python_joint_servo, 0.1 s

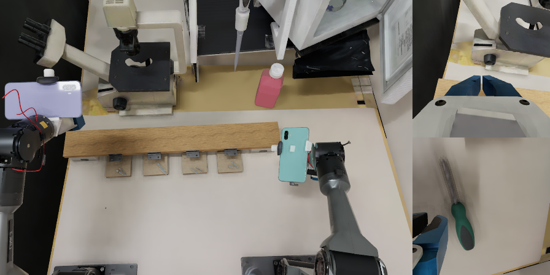R joints -10 84 -54 -13 51 54, 298 -407 59, 23 -22 -95, 95 -14 26, 9. L joints -1 80 -88 1 62 125, 395 273 262, 65 -4 -76, 10 -99 14, 2. Camera 31 -43 973, 38 -2 -92, -4 -100 1
right.servo_j([-0.175, 1.468, -0.946, -0.220, 0.895, 0.951])
right.gripper.move(0.009)
left.servo_j([-0.010, 1.390, -1.531, 0.013, 1.086, 2.186])
left.gripper.move(0.002)

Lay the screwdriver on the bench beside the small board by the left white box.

right.servo_j([-0.195, 1.481, -0.947, -0.315, 0.874, 0.949])
left.servo_j([0.015, 1.371, -1.575, 0.022, 1.114, 2.215])
left.gripper.move(0.003)
